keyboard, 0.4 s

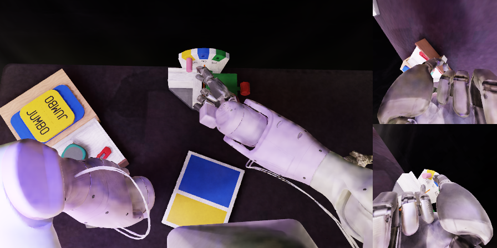R 32 921 456, -71 0 71, 0 -100 0, 33, tips -57 -73 198, -51 -112 197, -28 -77 100, -9 -79 93, 10 -87 83. L -207 988 161, 12 94 31, -79 28 -55, 4, tips -42 89 190, -43 101 190, -23 75 103, -3 77 97, 16 85 87. Camera 1050, 0 95 33, 100 0 0

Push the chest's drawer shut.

R> z2 L> d5 f21 s5 i2 q3 l1 x4 thumb 2 3 -2 index 1 -3 -2
